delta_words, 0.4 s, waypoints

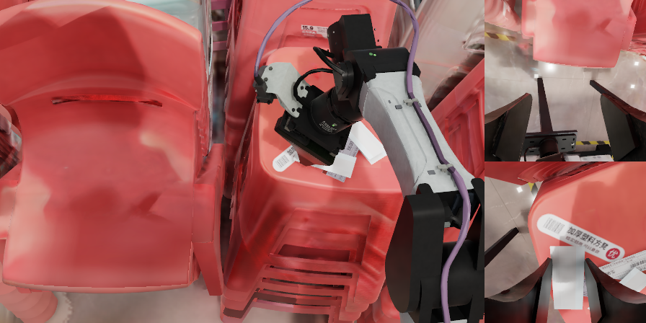R 147 815 459, -42 89 15, 34 1 94, 36. L -287 627 281, 10 83 55, 97 -22 14, 77. Camera 928, 5 88 47, 100 -6 0

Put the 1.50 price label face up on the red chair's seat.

R left 43 up 68 near 28 tipnear 5 cw 14 tipleft 18 close 7 L right 25 down 5 away 28 tipaway 12 ccw 4 tipright 16 close 9
